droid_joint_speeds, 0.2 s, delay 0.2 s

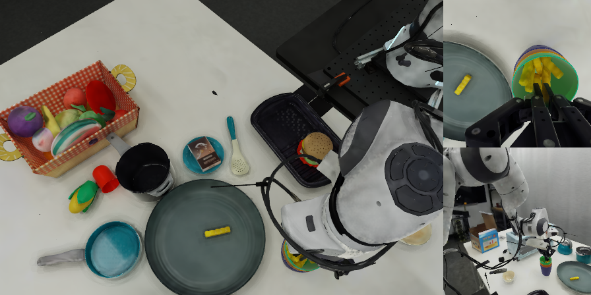R joints 13 21 1 -123 -12 151 13, 578 136 111, 11 -6 -99, -17 98 -8, 9. Camera 764 124 756, -30 -34 -89, -76 65 1

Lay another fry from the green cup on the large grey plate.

[0.15, -0.11, -0.16, -0.12, -0.11, 0.16, 0.67, 1.00]
